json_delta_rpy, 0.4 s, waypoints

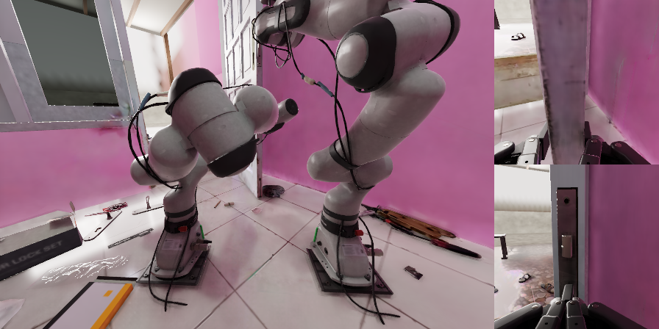R 437 -19 917, 93 38 -1, 38 -93 0, 0. L 456 -11 460, 88 36 -31, 38 -92 -1, 39. Camera -532 -1 537, 96 7 -28, 6 -100 -2

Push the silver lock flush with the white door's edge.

{"right": {"position": {"x": 6.3, "y": 2.8, "z": 6.3}, "rotation": {"roll": 0.3, "pitch": -0.5, "yaw": -0.1}, "grip": 0.01}, "left": {"position": {"x": 1.6, "y": 2.0, "z": 3.4}, "rotation": {"roll": 0.1, "pitch": -0.3, "yaw": 0.0}, "grip": 0.00}}
